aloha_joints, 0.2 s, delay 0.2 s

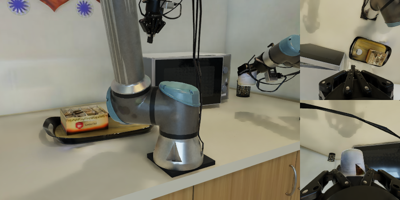R joints 152 -97 149 -166 -151 63, 246 -156 208, 86 -24 -45, 27 96 0, 81. L joints 47 -111 106 -93 -79 -53, 397 277 361, 23 4 -97, -18 98 0, 0. Camera -603 833 372, 85 -47 -23, -49 -87 0
[0.813, -1.941, 1.849, -1.625, -1.381, -0.921, 0.00, 2.646, -1.695, 2.602, -2.894, -2.633, 1.102, 0.93]

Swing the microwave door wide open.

[0.813, -1.941, 1.849, -1.625, -1.381, -0.921, 0.00, 2.629, -1.801, 2.721, -2.825, -2.686, 1.205, 0.48]
